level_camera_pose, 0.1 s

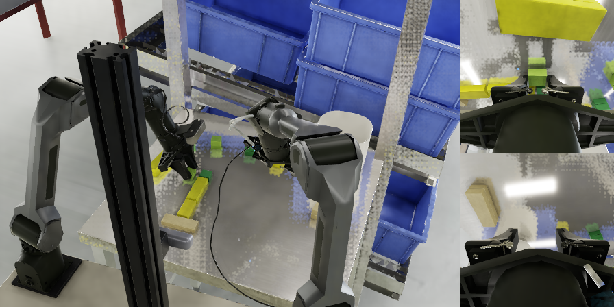R 117 781 938, 23 91 36, -85 1 53, 53. L -113 862 1025, 41 90 -12, 35 -4 94, 26. Camera 887, 0 62 78, 100 1 0
R529695484523591536415501553053 L472716506541590488535496594026

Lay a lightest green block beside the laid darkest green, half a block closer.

R529695485523591536415501553054 L474717505546587484532501595015
